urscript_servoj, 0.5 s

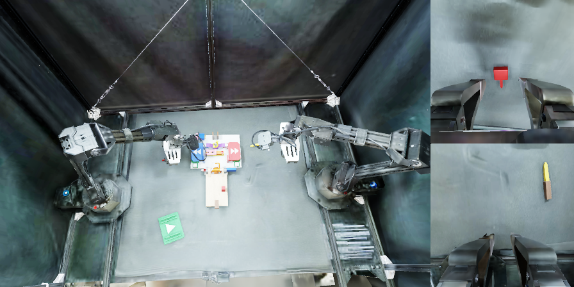R joints -27 -22 36 1 75 -24, 100 -265 152, 0 0 -100, 100 -5 0, 21. L joints 29 15 25 5 66 14, 163 216 26, -5 26 -96, -98 -18 0, 43. Camera -269 8 1036, 44 -1 -90, -5 -100 -2
servoj([-0.4773, -0.3842, 0.6313, 0.0196, 1.3107, -0.4144]) # right
rq_move(174) # right
servoj([0.5136, 0.2608, 0.4300, 0.0918, 1.1495, 0.2527]) # left
rq_move(87) # left

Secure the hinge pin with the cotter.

rq_move(173) # right
servoj([0.5131, 0.2866, 0.4425, 0.0941, 1.1106, 0.2481]) # left
rq_move(83) # left
